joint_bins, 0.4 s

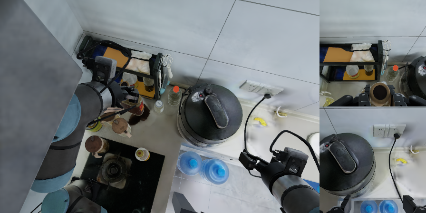R joints -72 -53 -113 -77 81 -163, 373 -370 427, 48 -2 -88, -2 -100 1, 87. L joints -102 -73 -92 -71 94 -188, 455 98 524, 55 -5 -83, -5 -100 3, 33. Camera 268 -62 1020, 30 8 -95, 26 -97 0

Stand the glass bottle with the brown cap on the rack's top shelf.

128 128 128 128 128 128 254 139 75 184 102 171 52 0
